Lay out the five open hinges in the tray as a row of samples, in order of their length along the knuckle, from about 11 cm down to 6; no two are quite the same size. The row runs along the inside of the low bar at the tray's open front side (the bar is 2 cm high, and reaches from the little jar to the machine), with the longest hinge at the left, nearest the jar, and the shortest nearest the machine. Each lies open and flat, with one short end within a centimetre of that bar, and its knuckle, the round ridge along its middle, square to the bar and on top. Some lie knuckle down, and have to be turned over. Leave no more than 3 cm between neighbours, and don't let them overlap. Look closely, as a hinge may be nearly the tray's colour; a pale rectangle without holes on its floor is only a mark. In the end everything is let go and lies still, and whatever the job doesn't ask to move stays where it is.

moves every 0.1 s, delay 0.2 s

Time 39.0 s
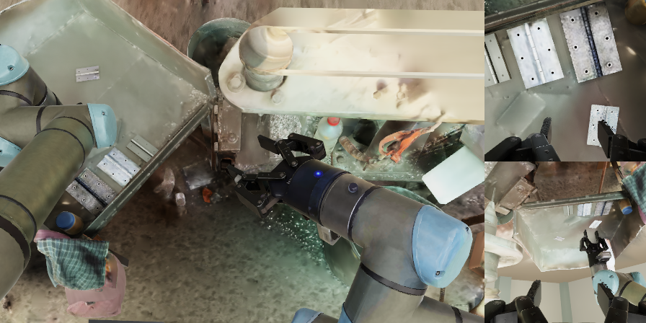C569 R499656312433550555432488428067 L390733352500600500414500448056

L477501498
L490502499
L495501499
hold
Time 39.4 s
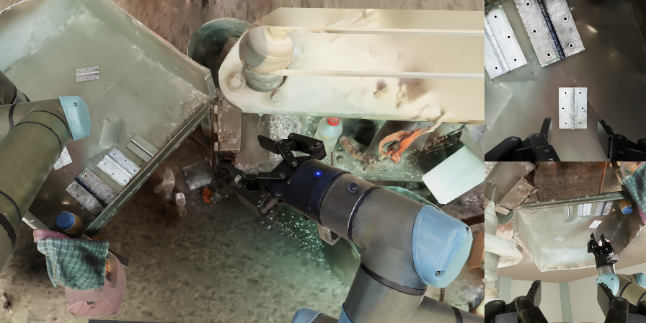C569 R499656312433550555432488428067 L381733351500600500411500454056

hold
L502512498
L503523497
L504531497
L503532497
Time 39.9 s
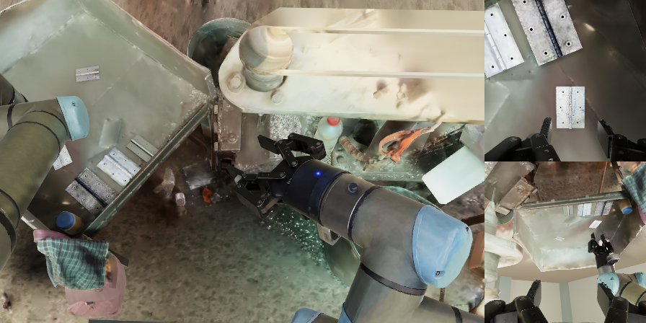C569 R499656312433550555432488428067 L381737351500600500411500454056

L502526498
L501521498
L501512500
L501509499
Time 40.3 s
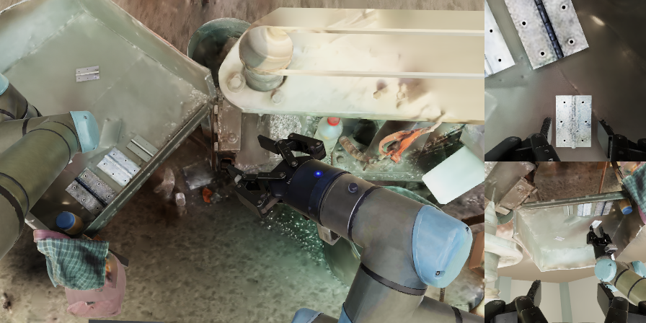C569 R499656312433550555432488428067 L382746350500600500411500454056

L500504499
L500503499
hold
hold
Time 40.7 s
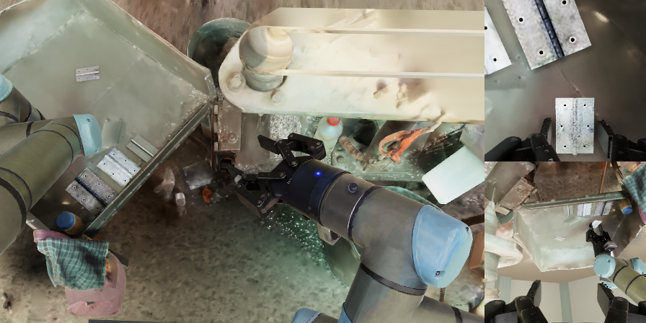C569 R499656312433550555432488428067 L382748350500600500411500454056

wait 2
L500501500500500500470
L500501500500500500470
L500500500500500500471
L500500499500500500482
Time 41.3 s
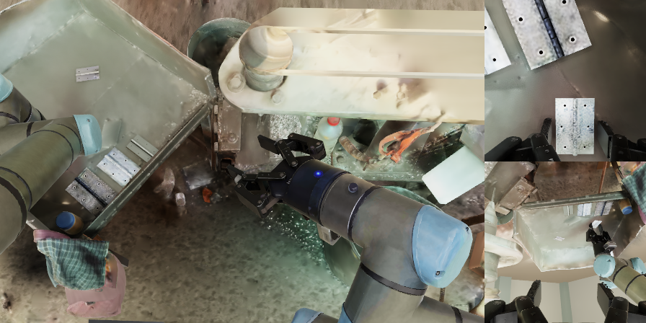C569 R499656312433550555432488428067 L382748350500600500411500454044

L500498499500500500482
L500496499500500500482
L509489502500498500490
L518483506500496500490
L537478512500493500490
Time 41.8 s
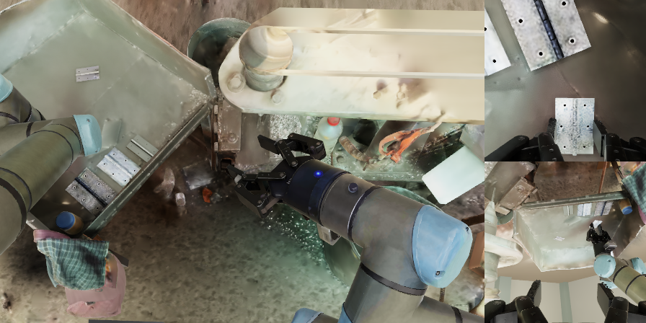C569 R499656312433550555432488428067 L383747349500600500412500453044

L549478515500491500490
L562482519501488500490
L564486519501487500490
L567491520501487500490
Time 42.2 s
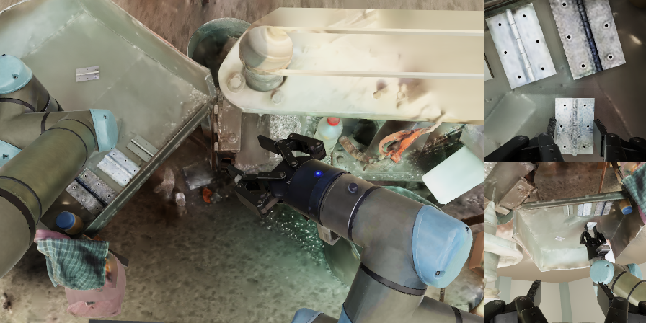C569 R499656312433550555432488428067 L399740354500600499417499444044

L566494520500488500490
L566497520500488500490
L565499518500488500490
L556499516501489500490
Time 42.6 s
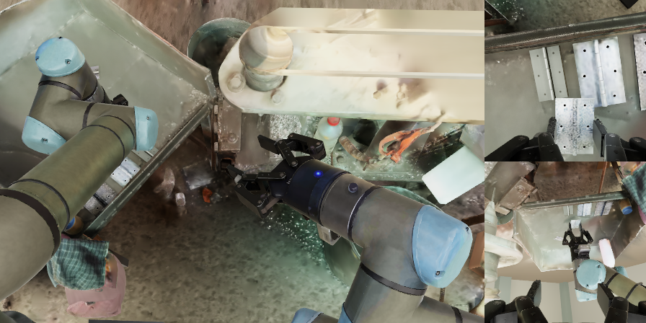C569 R499656312433550555432488428067 L424738361500600499427499431044

L547499513501491500490
L530499509500495500490
L521499507
L509499504
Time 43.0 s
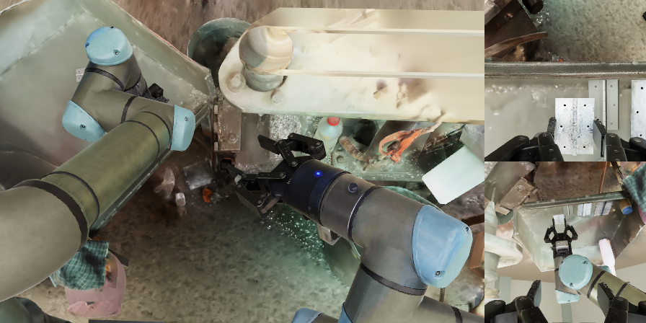C569 R499656312433550555432488428067 L442738365500600500436500423044

L505499502
hold
hold
hold
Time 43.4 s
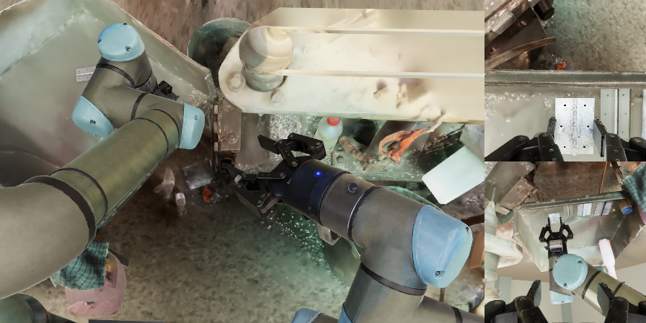C569 R499656312433550555432488428067 L444738366500600499436499423044

hold
L501507500
L502515498
L503523497
L502524497
L501518498
L500512498
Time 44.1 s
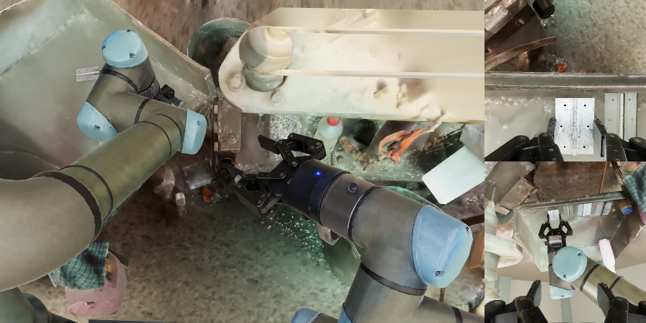C569 R499656312433550555432488428067 L445744366500600500436500423044

L500505499
L500504499
hold
hold
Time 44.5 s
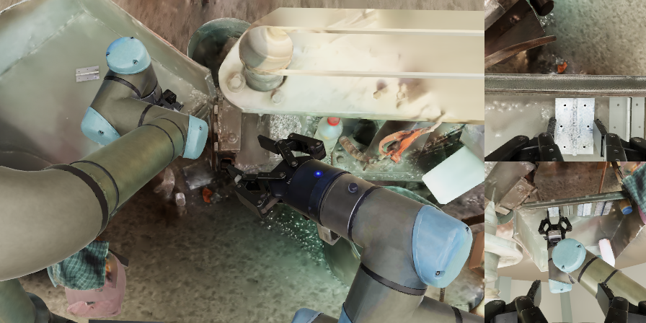C569 R499656312433550555432488428067 L445747366500600500436500423044

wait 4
L500500500500500500514
L500499500500500500508
L500495500500500500508
L500491500
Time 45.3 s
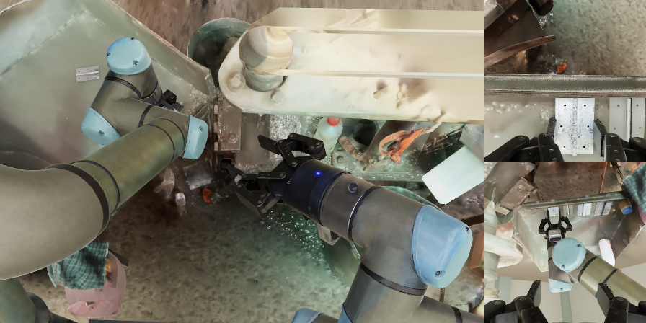C569 R499656312433550555432488428067 L445747365500600500436500423051

L492483507501496500500
L484477514501493500500
L466474526501485500500
L456474534500480500500
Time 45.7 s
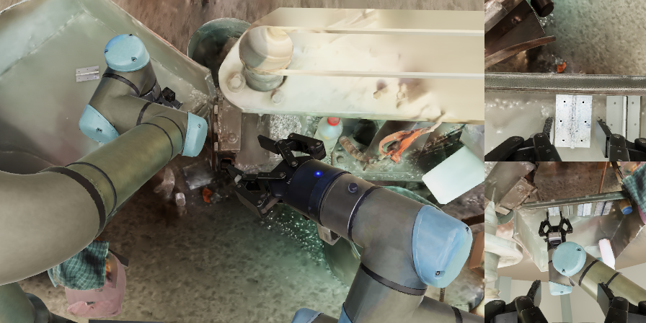C569 R499656312433550555432488428067 L442743367500600500439500420052

L445479541500474500500
L443485543500474500500
L440492544500473500500
L441495544500473500500
